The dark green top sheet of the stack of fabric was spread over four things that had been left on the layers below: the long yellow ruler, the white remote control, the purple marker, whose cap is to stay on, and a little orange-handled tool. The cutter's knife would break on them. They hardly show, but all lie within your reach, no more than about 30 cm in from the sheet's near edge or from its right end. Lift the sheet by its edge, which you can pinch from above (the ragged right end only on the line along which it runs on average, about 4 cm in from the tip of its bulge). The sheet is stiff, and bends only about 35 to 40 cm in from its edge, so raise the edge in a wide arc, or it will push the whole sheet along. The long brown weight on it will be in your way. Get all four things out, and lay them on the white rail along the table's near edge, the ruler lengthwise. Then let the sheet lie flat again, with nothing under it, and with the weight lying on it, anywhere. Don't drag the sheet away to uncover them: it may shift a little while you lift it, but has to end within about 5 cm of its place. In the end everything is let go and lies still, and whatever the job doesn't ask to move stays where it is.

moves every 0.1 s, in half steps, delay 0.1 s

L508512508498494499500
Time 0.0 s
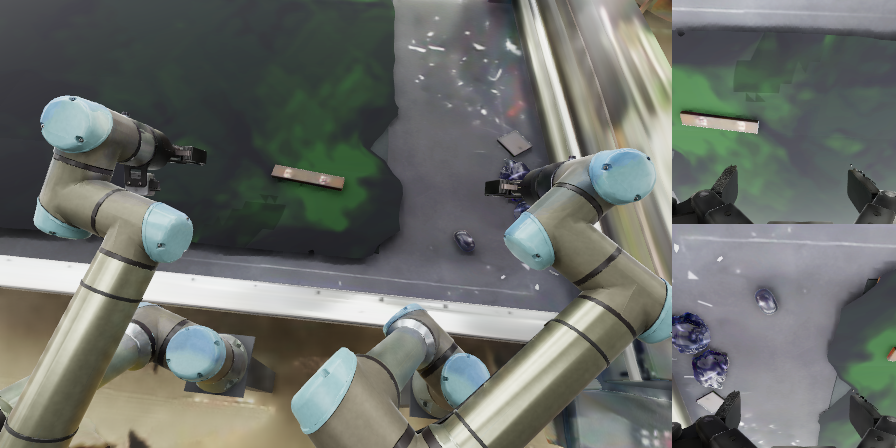C562 R597665355501588548400498506088 L416661370505587549400502507088

L516524517495488497500
L538556538490472494500
L554580555487462491500
L570602570485450489500
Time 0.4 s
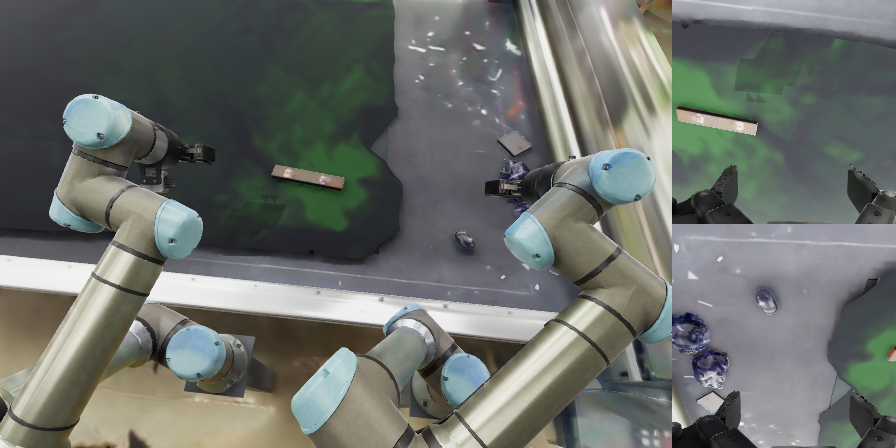C562 R597665355501588548400498506088 L420667374502589546400505496088

L573606573483448488500
L575608574483446488494
L573608575483448488494
L575606574483448488492
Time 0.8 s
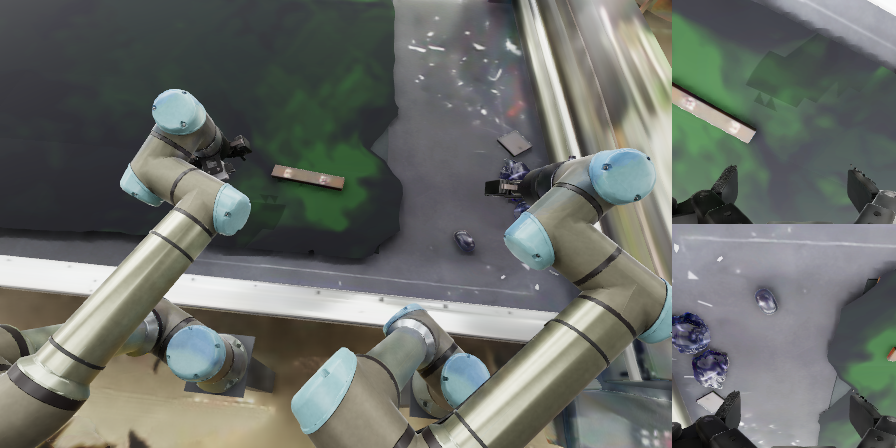C562 R597665355501588548400498506088 L433686387495593536408510463085

L575606574483446488500
L577608574483446488500
L575608574483446488500
L575608574483448488500
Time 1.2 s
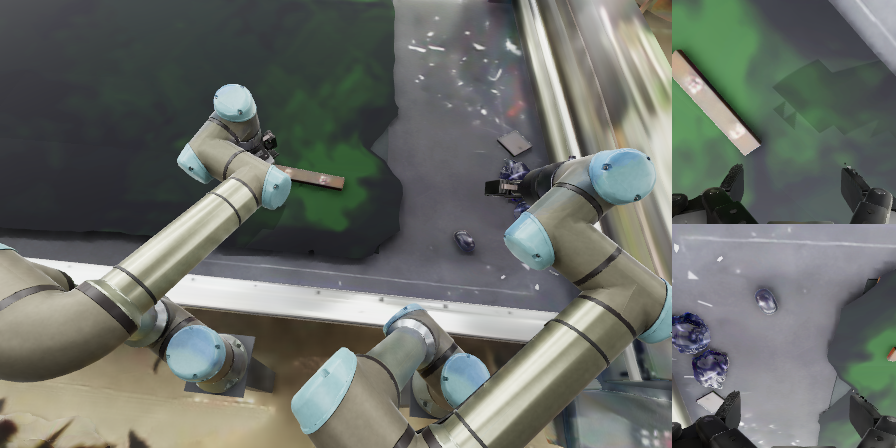C562 R597665355501588548400498506088 L446705400492597524426510434079

L575606574483446488500
L575606574483446488500
L575608574483446488500
L575608573483450488500
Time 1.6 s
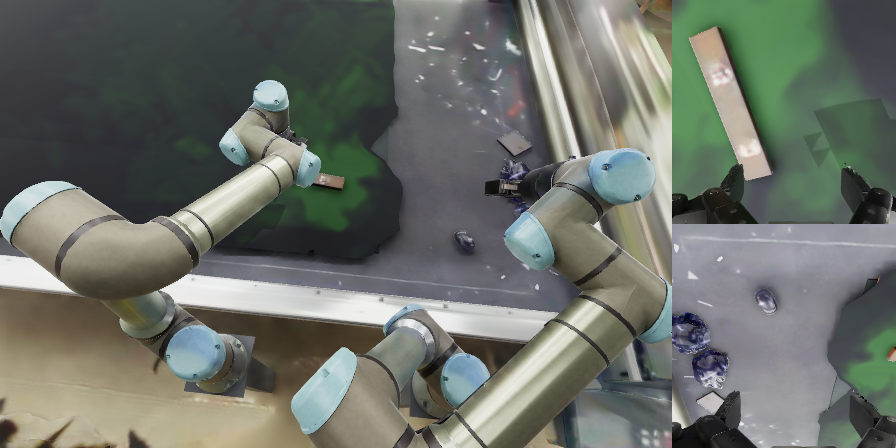C562 R597665355501588548400498506088 L460725414494599511453507412079

L573608571485452487500
L562598561489466490500
L549594552493478496500
L533568533498492499500
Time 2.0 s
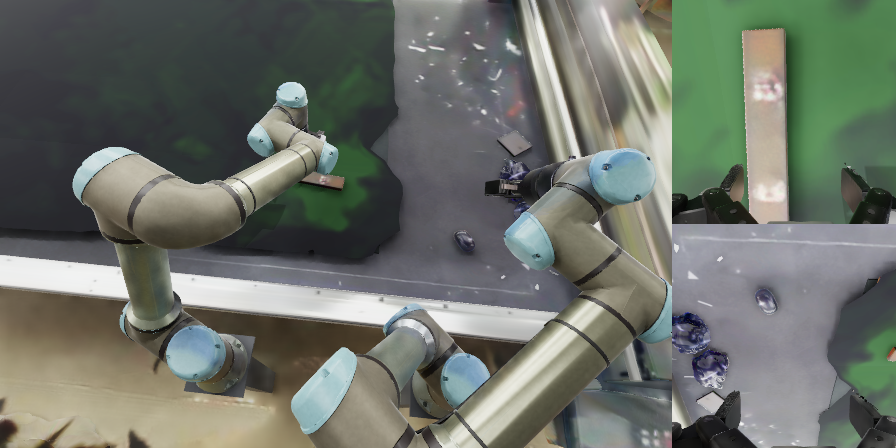C562 R597665355501588548400498506088 L472743426500600501478501403079

L522546522
L510520508
L505510503
hold
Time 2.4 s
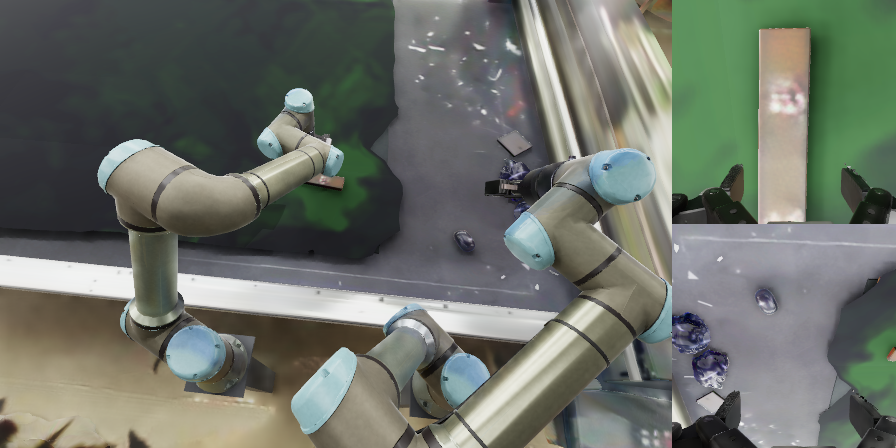C562 R597665355501588548400498506088 L476751429500600500480500402079

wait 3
L503510503
L505520505
L509536510
L509546510
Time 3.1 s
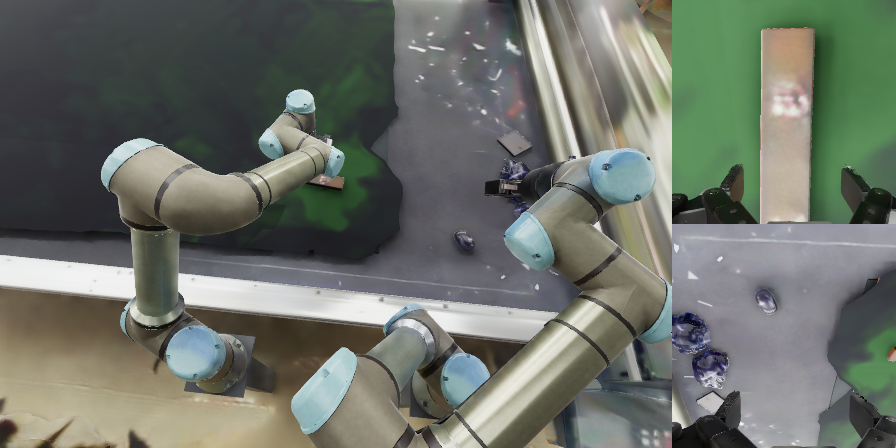C562 R597665355501588548400498506088 L476753430500600500480500402079

L506552507
L503552503
L500540498
L500530498
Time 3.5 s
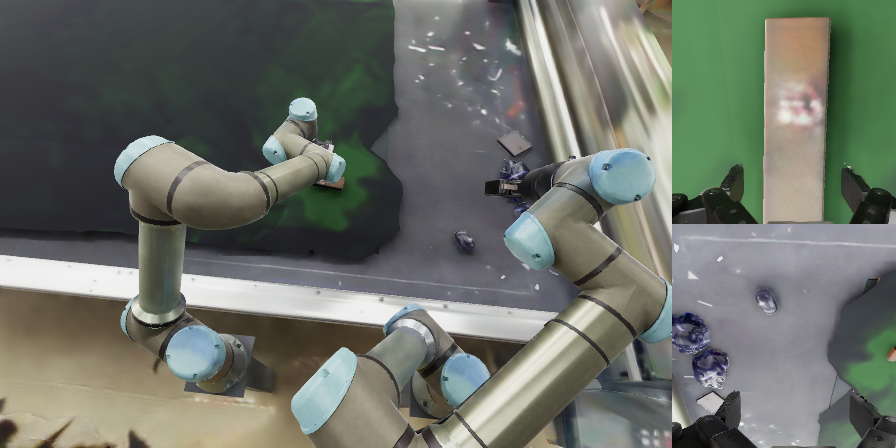C562 R597665355501588548400498506088 L477762431500600501480501402079

L500514498498502500460
L500506500498502500460
L498496500498500500460
L498492500500500500460
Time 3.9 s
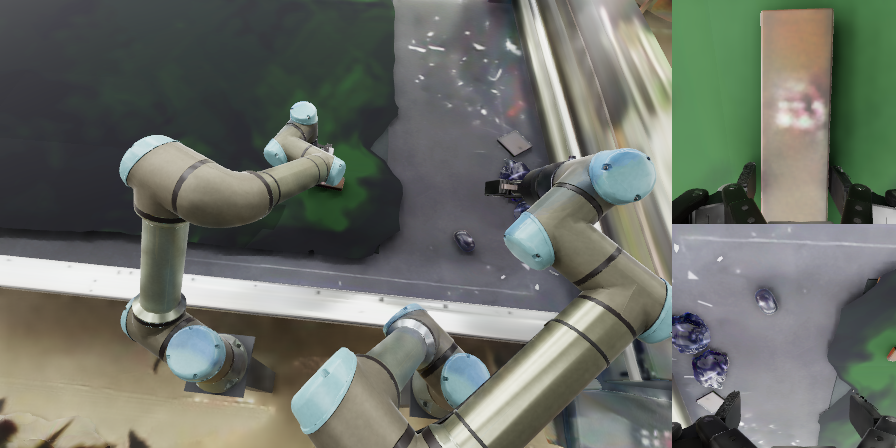C562 R597665355501588548400498506088 L477765431500600500479500402057

L498488500502500500460
L499484502502500500460
L499478502502500500460
L501476504
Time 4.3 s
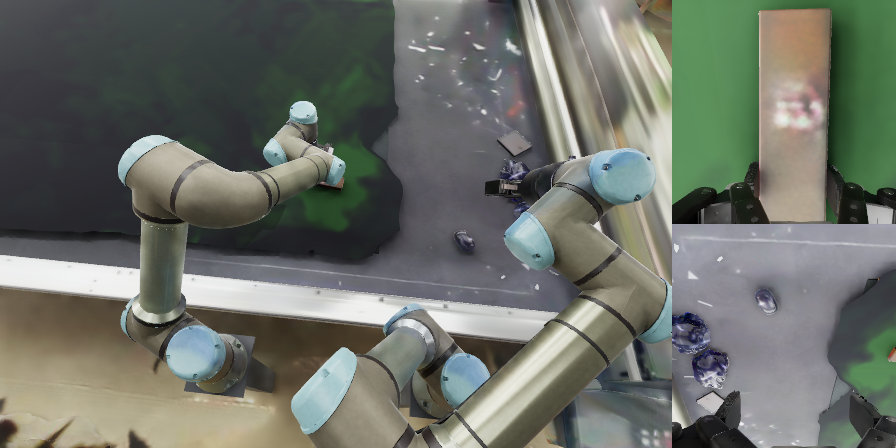C562 R597665355501588548400498506088 L477764430500600499480499402054

L501480504
L501488506
L501492504
L501492504
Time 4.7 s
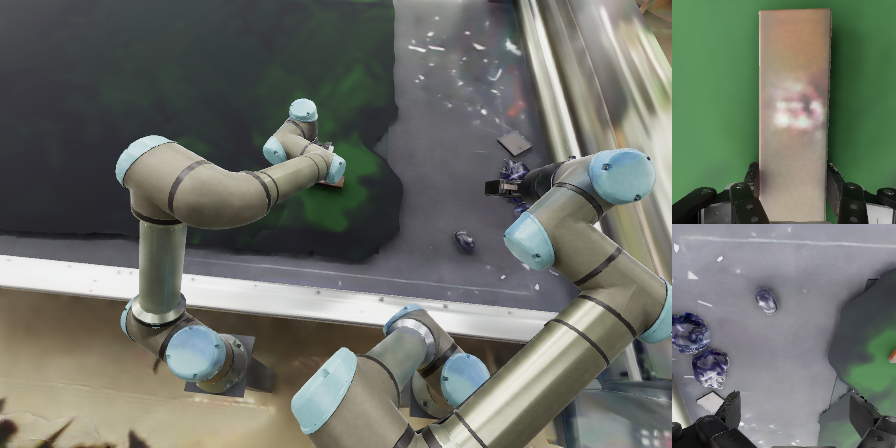C562 R597665355501588548400498506088 L477762430500600499479499402054

L501492504
L501492504
L501494504
L501496504
hold
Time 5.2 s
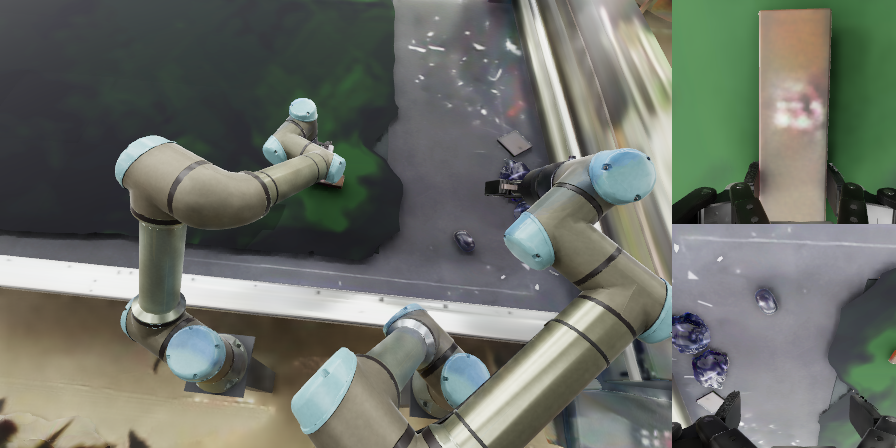C562 R597665355501588548400498506088 L477761431500600500479500402054

hold
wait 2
L497488503
L491476504
L472458519
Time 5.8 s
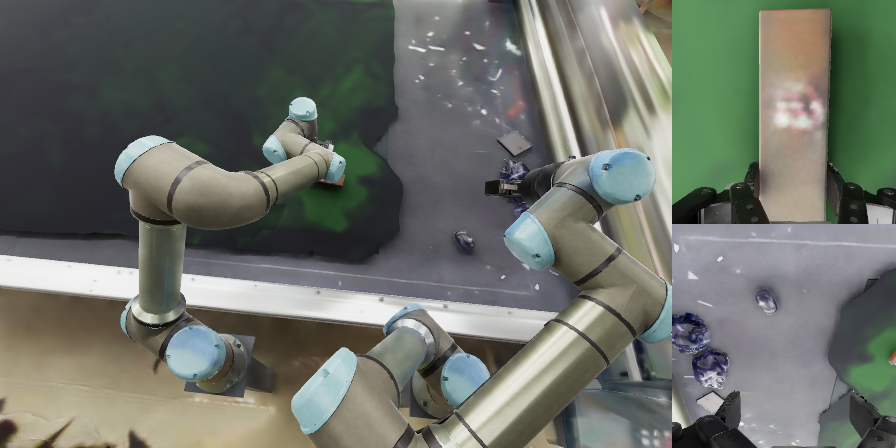C562 R597665355501588548400498506088 L477759432500600500479500402054

L452450530500498500490
L417464557500496500490
L394482571500494500490
L375502586498492500490
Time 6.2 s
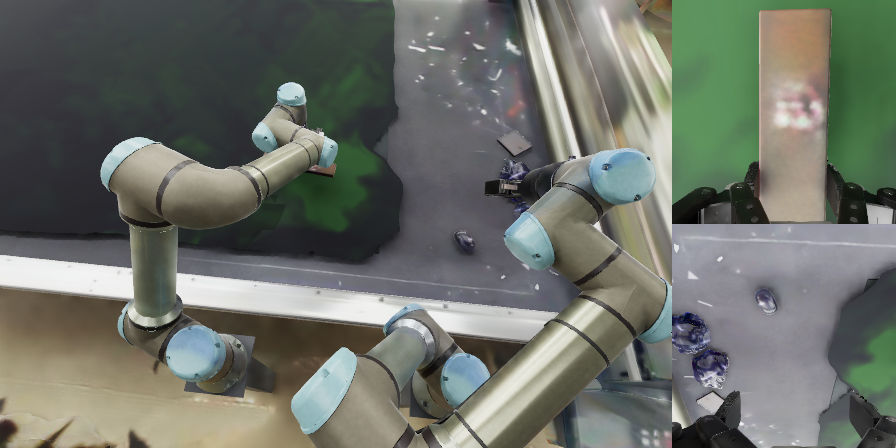C562 R597665355501588548400498506088 L467752438500600501481501402053

L372508584498492500490
L371510587498492500490
L370510585500492500490
L372510584498492500490
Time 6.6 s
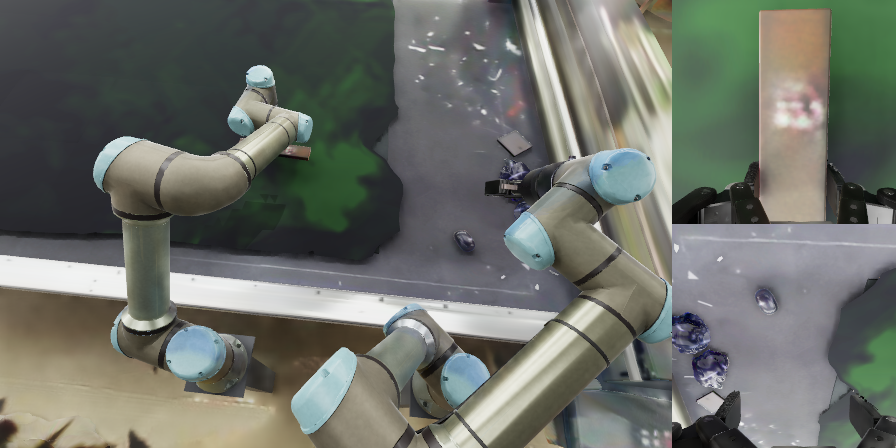C562 R597665355501588548400498506088 L444753454500600500486500401053

L372512584498492500490
L397530570
L420548552
L459558524
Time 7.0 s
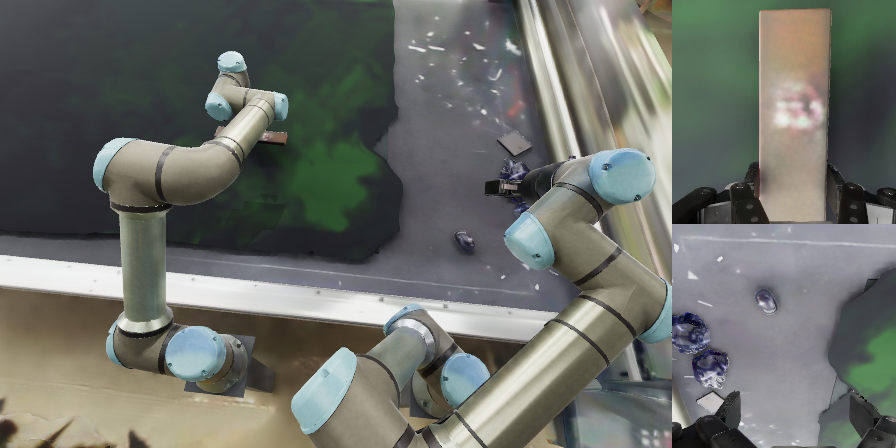C562 R597665355501588548400498506088 L423755468500600500490500401053

L479552513
L496538501
L500528498
L500514498
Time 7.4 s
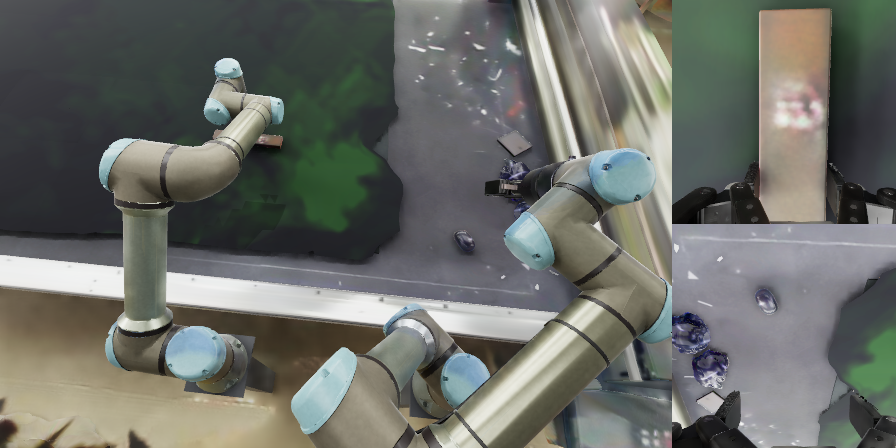C562 R597665355501588548400498506088 L419763471500600500490500401053

L501510496
L501508496500500500523
L501508496500500500523
L501504498500500500524
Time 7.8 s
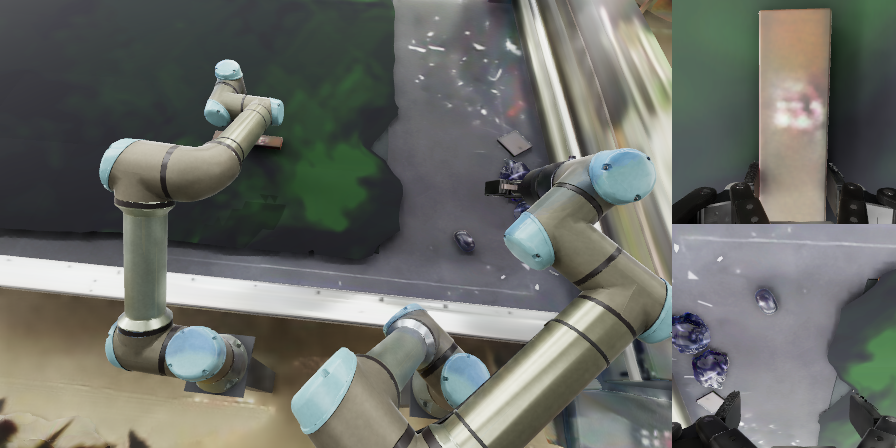C562 R597665355501588548400498506088 L419764471500600500490500401057

L501504496498500500516
L501506496
L500506500
L500506500
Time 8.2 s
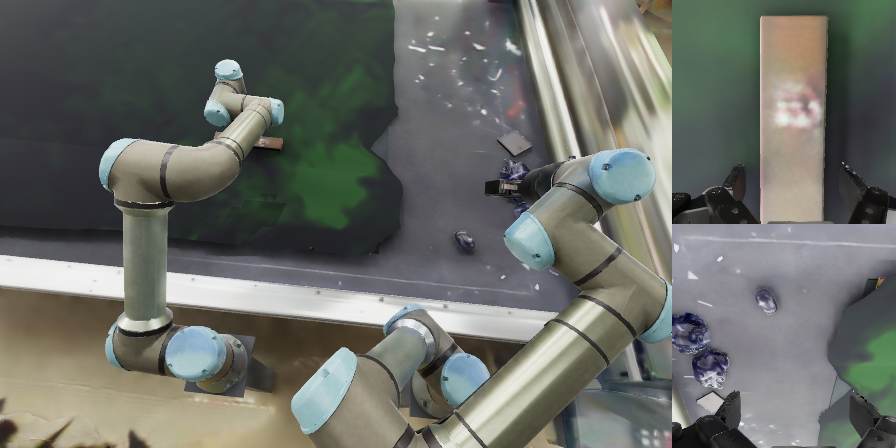C562 R597665355501588548400498506088 L419764471500600500490500401077

hold
hold
hold
R485514499498492499500 L500486498
R473526498495484497500 L500474498
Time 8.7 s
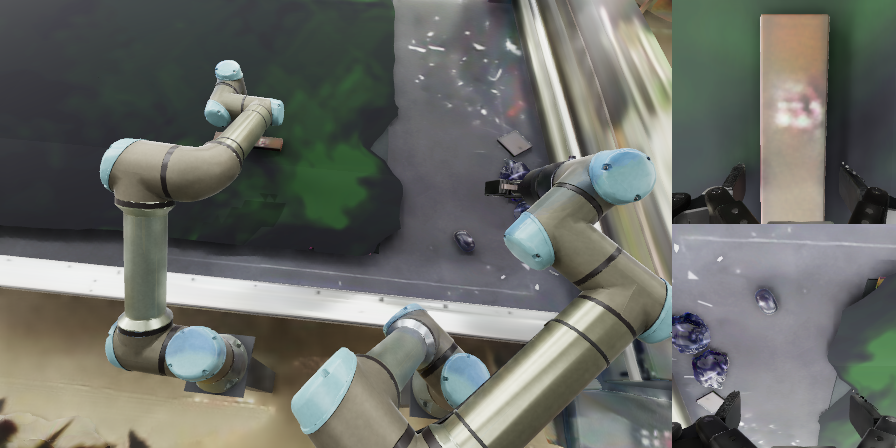C562 R596665355501588548400499505088 L419764471500600500490500401077

R436562499490464492487 L496442491500502500500
R413584498487452487487 L493416487502506500500
R388608498484440483477 L481412453502518500500
R388610496484438483489 L467428424502530500500
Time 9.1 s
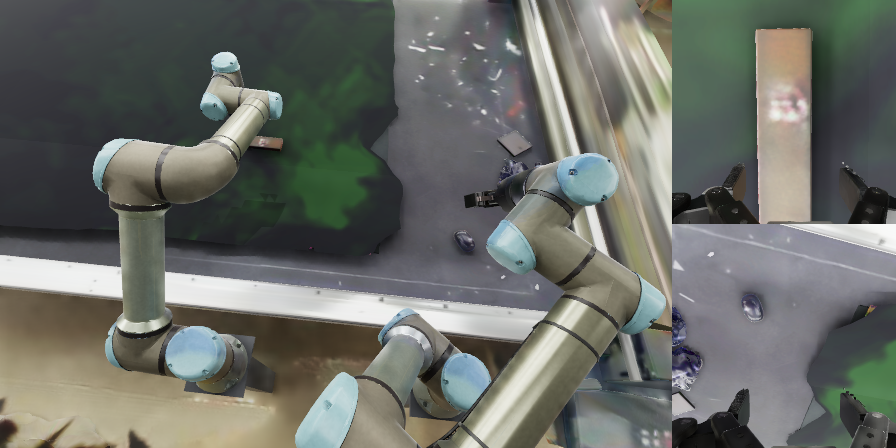C562 R582678355496591541403505478074 L418752468500600500486500401077

R384614497484436485479 L452450386502544501492
R384614497484434485489 L445456373504550501492
R384614497482434484479 L442466360503554503488
R384616495482434484489 L440464360502554501500
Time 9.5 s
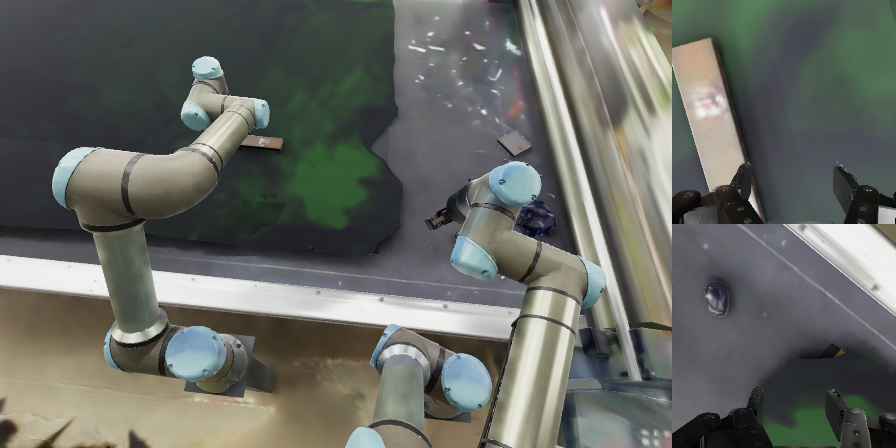C562 R564696354491595530417509445054 L410745449499600501461501408069

R384614495482436484482 L441466358503554503492
R386614495482436484491 L439466358504554501500
R384614497482436484492 L441466358504554501492
R386614496482436484500 L440466360504554501495
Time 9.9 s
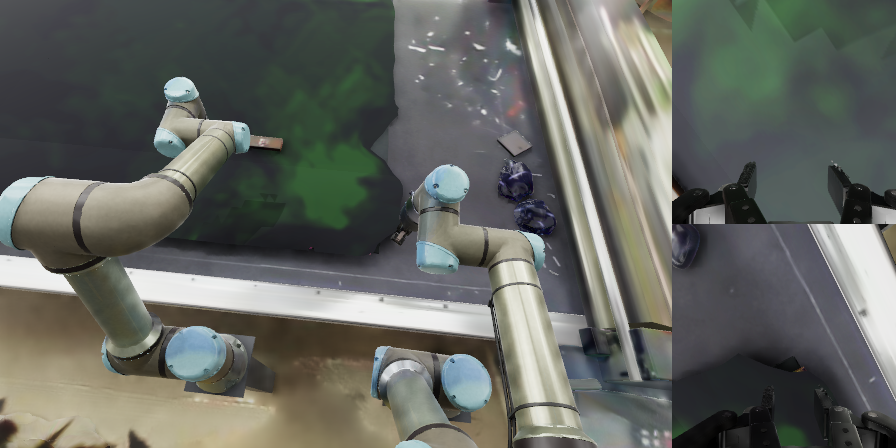C562 R543716354492598515447508416035 L399740423498600503433501426060

R390610496484438485500 L442466360502554501491
R394606497484438485500 L442466360505554503500
R419578499489454488500 L441466358502556501500
R444554499492468492500 L441466358504554501500
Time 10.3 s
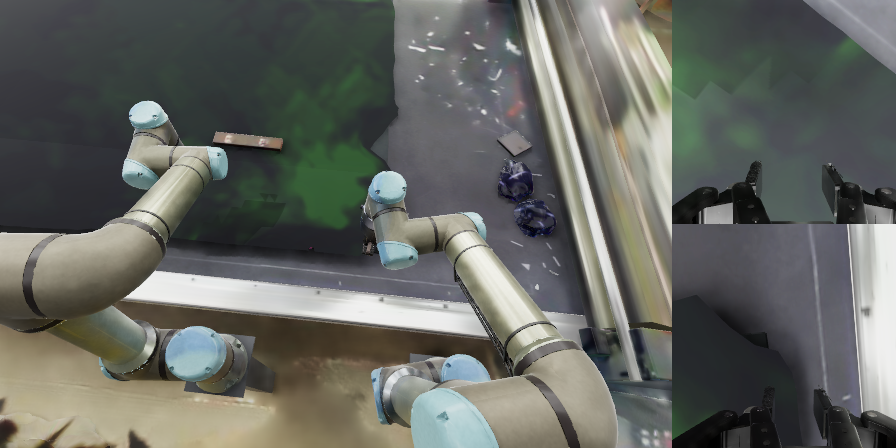C562 R524736353497600503483502401035 L389734397499600505412501453051

R477522499497488497500 L441468358502554501500
R490510502498494499500 L443468357505554503500
L445470363503554503500
L445470367502552501500
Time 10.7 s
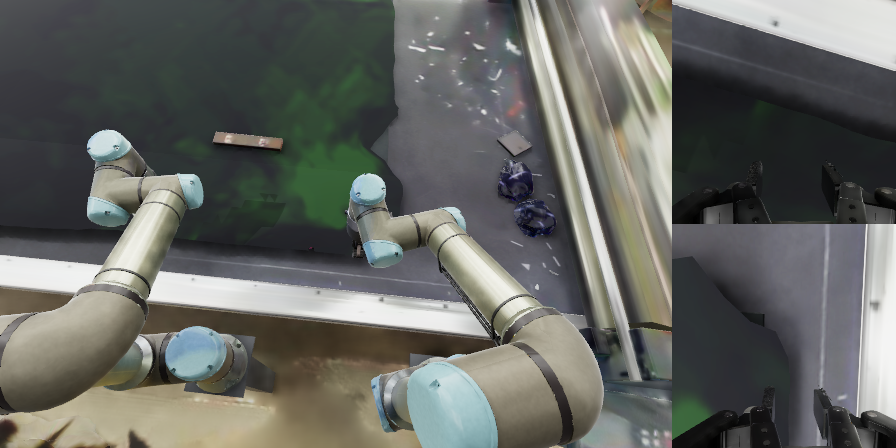C562 R519741353500600500493500400035 L378729372500600508401501486051

L460478401502538500500
L473484430502526500500
L489494472500510500500
L495496487
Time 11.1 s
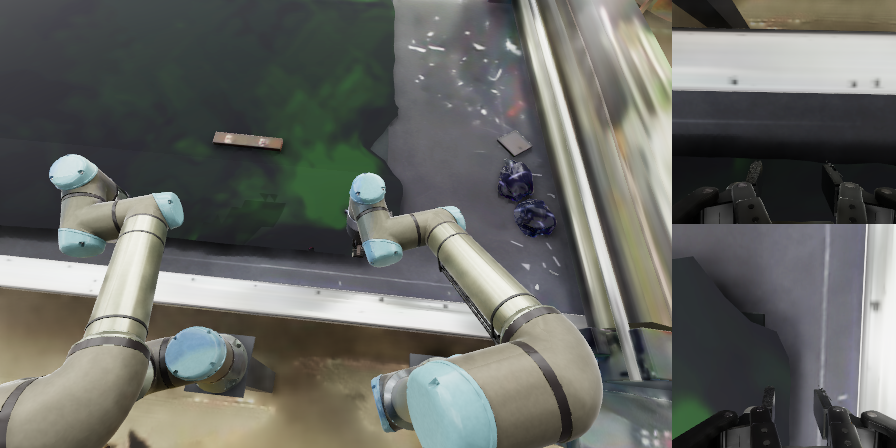C562 R519741353500600500493500400035 L371725355501600509400501508051

hold
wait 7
R501512496
R501526494
R504554489
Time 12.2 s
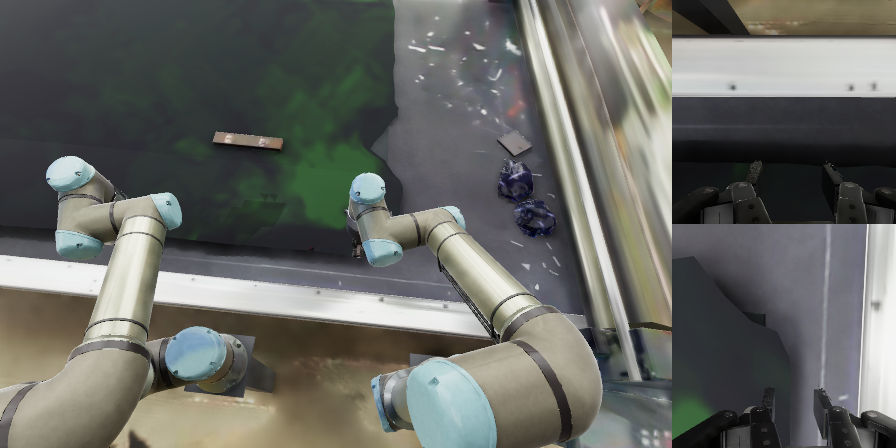C562 R519741353500600500493500400035 L371725354501600508400500509051

R503570487
R504568489
R502552493
R501532498
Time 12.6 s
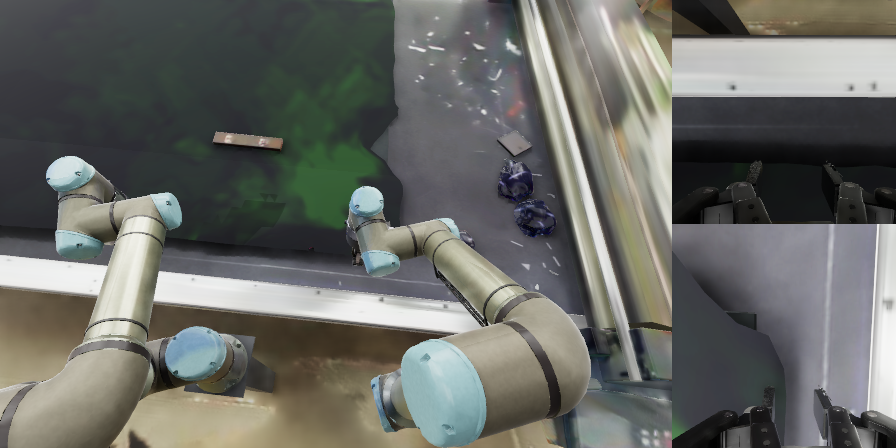C562 R519752351500600500493500400035 L371725354501600508400500509051

R501522498
R501510498500500500465
R501506498500500500465
R501502498500500500466
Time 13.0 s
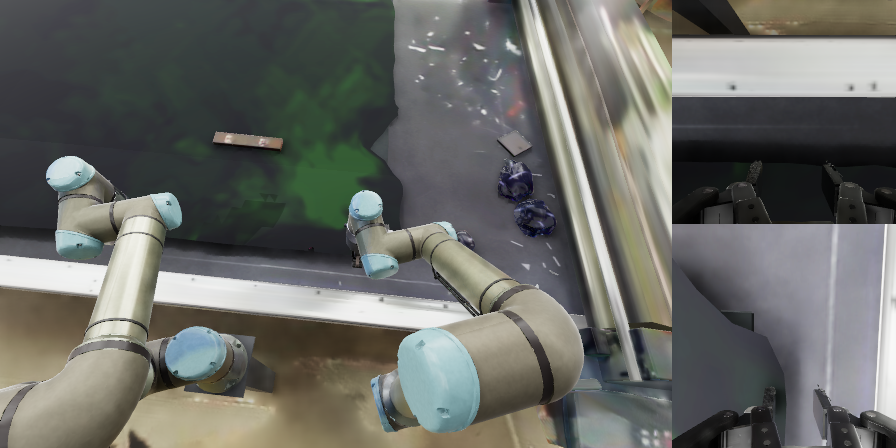C562 R519756351500600500493500400026 L371725354501600508400500509051

R500500500500500500483
R500500500500500500490
R500500500500500500490
R500500500500500500490
hold
R500486502
R501472504
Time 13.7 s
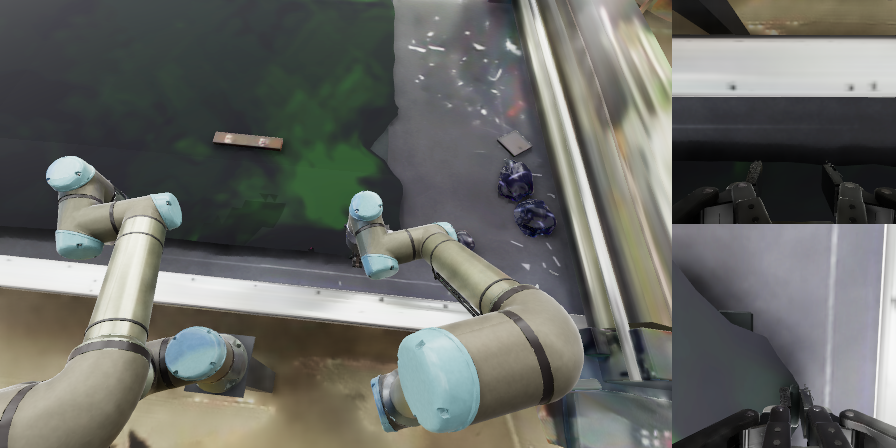C562 R519756351500600500493500400010 L371725354501600508400500509051

R500432510502500500490
R502402516
R504368532504500501490
R503356540
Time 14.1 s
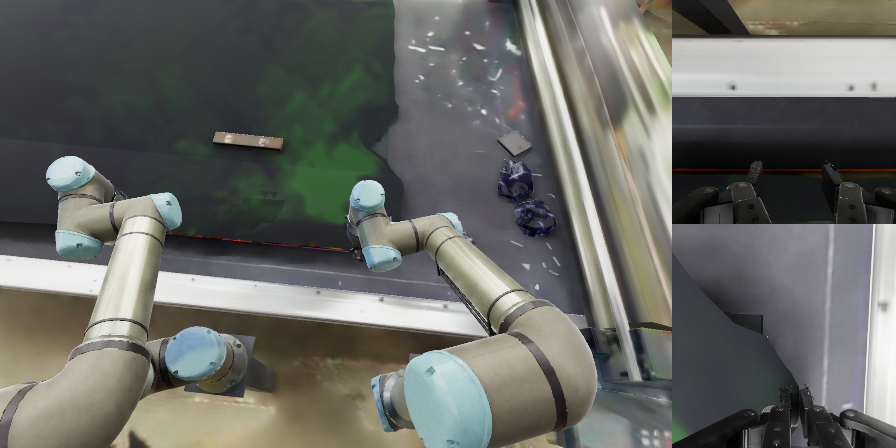C562 R519743353500600500493500400011 L371725354501600508400500509051

R503350557
R505354563502500500490
R506362577504500499491
R506366583504500499491
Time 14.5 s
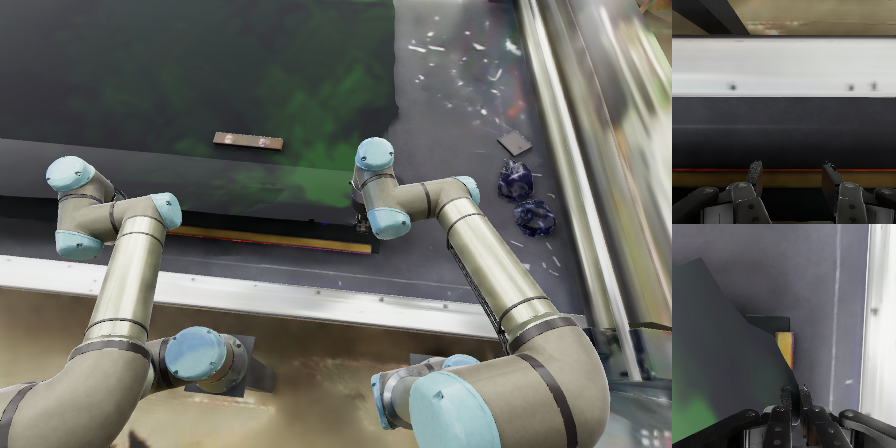C562 R520717363500600502493502400009 L371725354501600508400500509051

R506374595502500500491
R508380601
R508392611502500500491
R508398617
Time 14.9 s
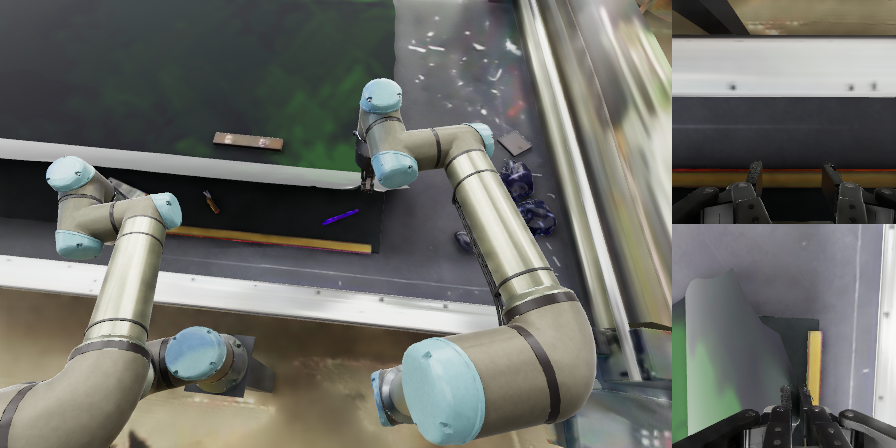C562 R521694380500600503493503400009 L371725354501600508400500509051

R508408628
R511414631502500501491
R511428639
R512436643504500501491
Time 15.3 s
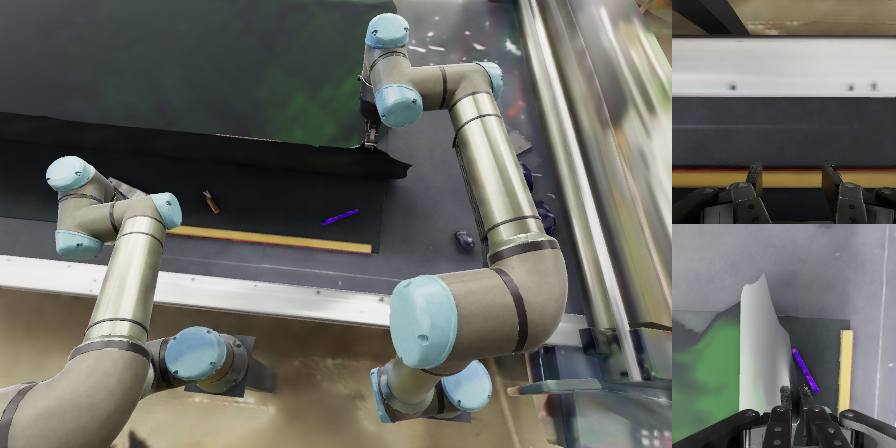C562 R523678403500600505493505400009 L371725354501600508400500509051

R508454636
R509464623
R506480587
R504484561
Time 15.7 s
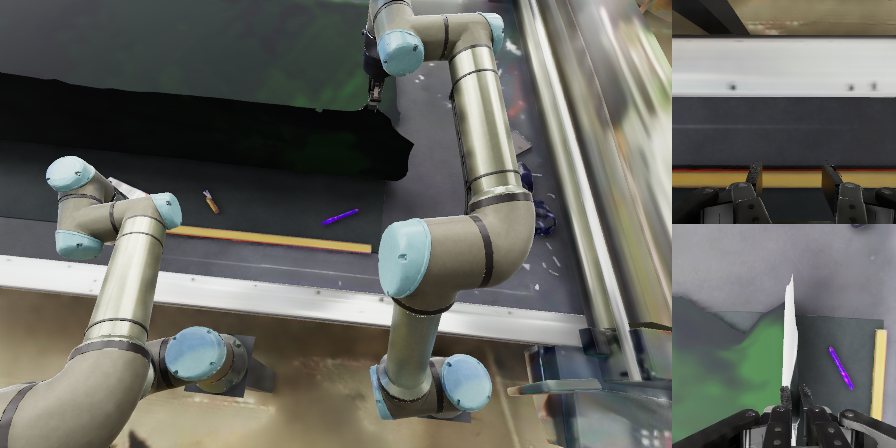C562 R525670427500600506493506400009 L371725354501600508400500509051

R500494525
R499496513
hold
hold
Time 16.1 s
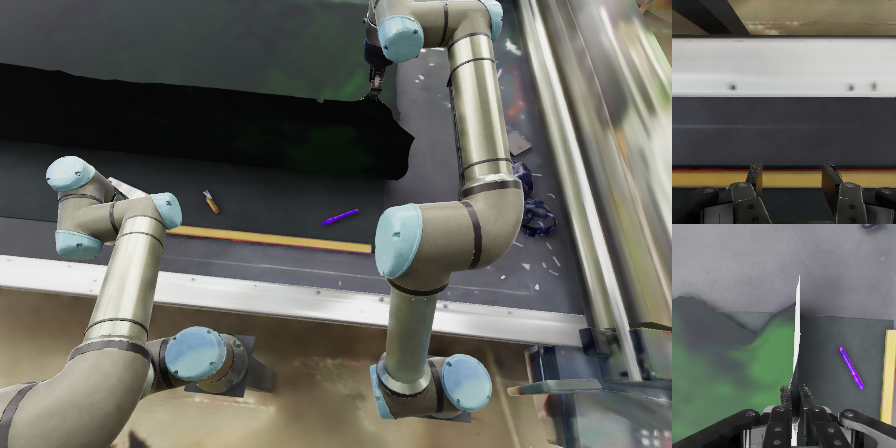C562 R525669432500600506493506400009 L371725354501600508400500509051

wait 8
L507506502500492500500
L512510507500482500500
L530522513498458499505
L542528519498442499505
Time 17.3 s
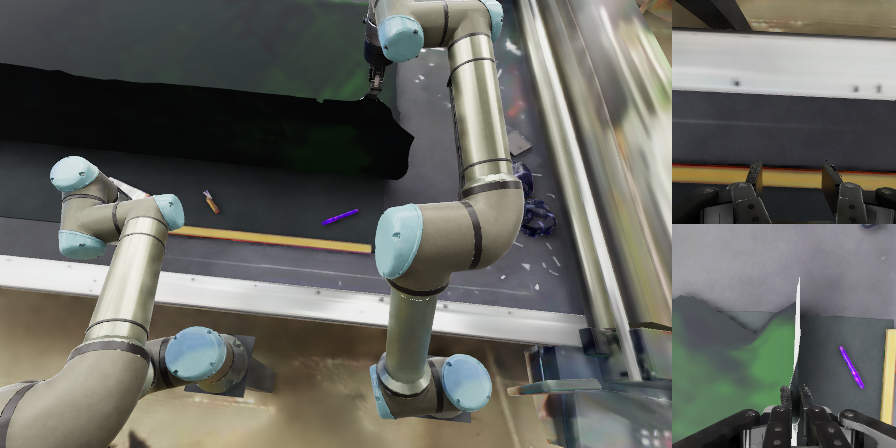C562 R525669432500600506493506400009 L373726355501600508400501502051

L555538524495428497509
L556538526497424497505
L558540527495420497509
L557540525497420497505
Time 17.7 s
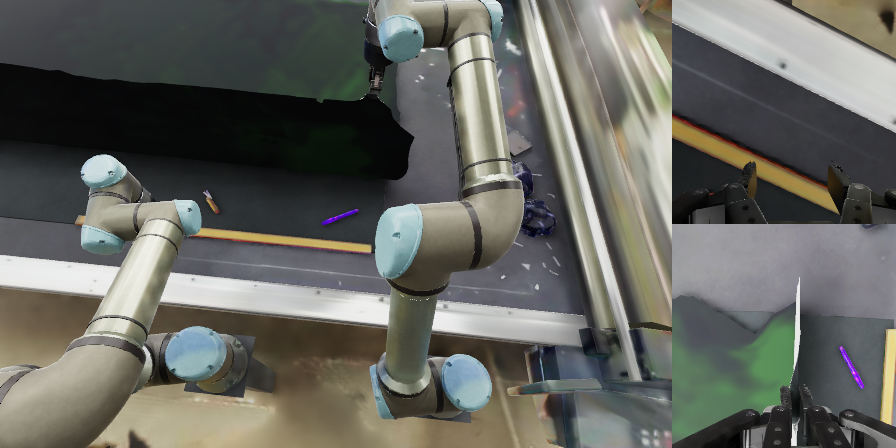C562 R525669432500600506493506400009 L382732359499600506409502459061

L557540525495422497509
L557540525495422497500
L557540525495422497500
L557540525495422497500
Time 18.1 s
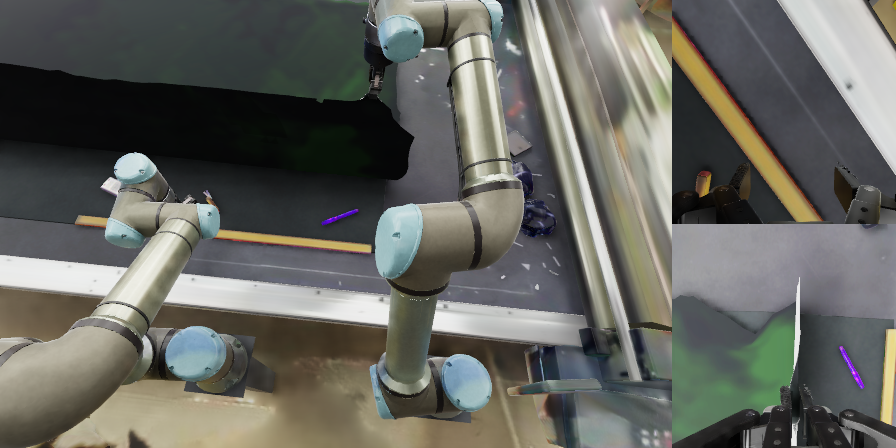C562 R525669432500600506493506400009 L392738364499600503440502420070

L557544525497424497500
L558546527495428497500
L553556524498448499500
L551566523498466499500
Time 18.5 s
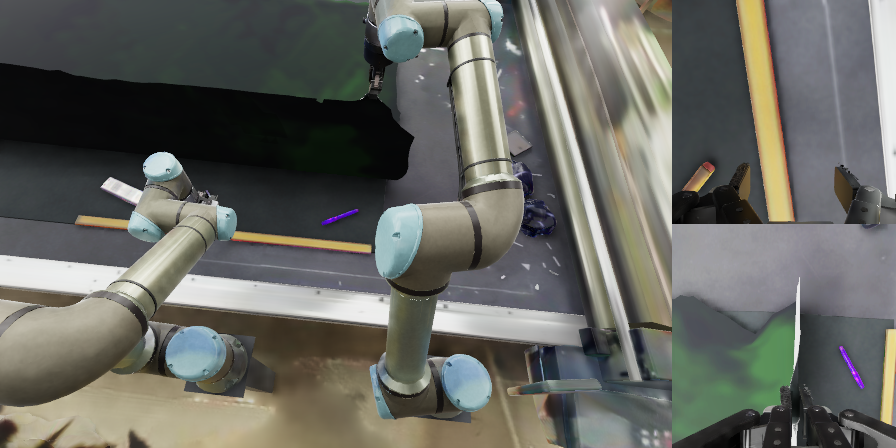C562 R525669432500600506493506400009 L403746369500600501482501402070

L537560516500486500500
L525546510498494500500
L511522502
L504510501
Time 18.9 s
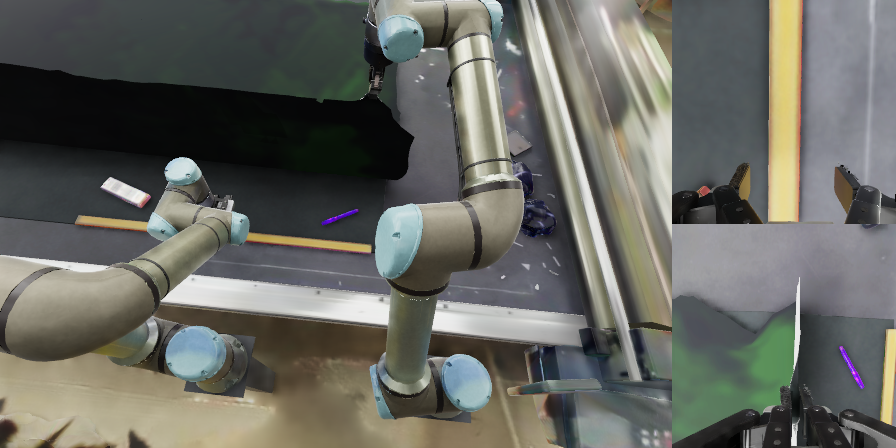C562 R525669432500600506493506400009 L409755372500600500492500400070

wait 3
L500506500
L501512504
L502526508
L504536507
